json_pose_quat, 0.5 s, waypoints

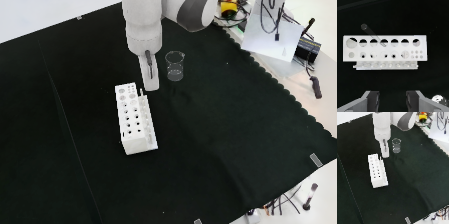R 595 168 206, 5 -2 -100, -26 -96 0, 32. Camera 762 692 756, -23 -55 -80, -89 45 -5
{"arm": {"position": [0.595, 0.168, 0.206], "rotation": [0.005, 0.991, -0.133, 0.027], "gripper": 0.032}}

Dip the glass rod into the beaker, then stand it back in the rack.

{"arm": {"position": [0.656, 0.183, 0.187], "rotation": [0.032, 0.991, -0.131, 0.021], "gripper": 0.025}}
